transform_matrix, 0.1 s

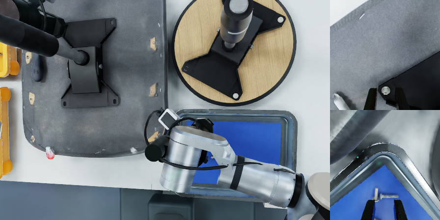R 191 -143 53, 5 -4 -100, 77 -63 7, 24. L 504 256 81, 16 -14 -98, -49 -87 4, 24. Camera 303 -200 866, -6 18 -98, 0 -98 -18
right matrix: 0.633 0.773 0.051 0.191 0.774 -0.631 -0.042 -0.143 0.000 0.066 -0.998 0.053; gripper: 0.024
left matrix: 0.858 -0.488 0.157 0.504 -0.471 -0.872 -0.136 0.256 0.203 0.043 -0.978 0.081; gripper: 0.024

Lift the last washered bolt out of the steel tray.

right matrix: 0.723 0.691 0.003 0.181 0.691 -0.723 -0.001 -0.133 0.002 0.003 -1.000 0.052
left matrix: 0.859 -0.488 0.157 0.504 -0.471 -0.872 -0.137 0.256 0.203 0.044 -0.978 0.081
